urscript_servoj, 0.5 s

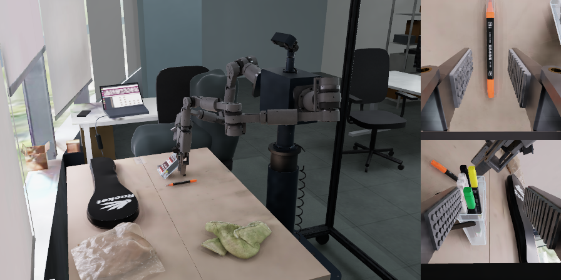R joints -98 84 113 -115 90 74 -116, 439 -203 148, 41 85 -34, 64 0 77, 57. L joints -6 106 -11 -45 -86 81 -76, 478 -37 75, 10 0 -99, 0 -100 0, 34. Camera 938 1614 847, -32 -88 -34, -94 34 0
servoj([-1.7050, 1.4683, 1.9791, -1.9997, 1.5782, 1.2886, -2.0160]) # right
rq_move(75) # right
servoj([-0.0986, 1.8504, -0.1918, -0.7834, -1.5051, 1.4079, -1.3247]) # left
rq_move(148) # left

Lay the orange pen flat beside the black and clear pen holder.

servoj([-1.6847, 1.4852, 1.9604, -2.0498, 1.5315, 1.2850, -1.9591]) # right
rq_move(71) # right
rq_move(140) # left
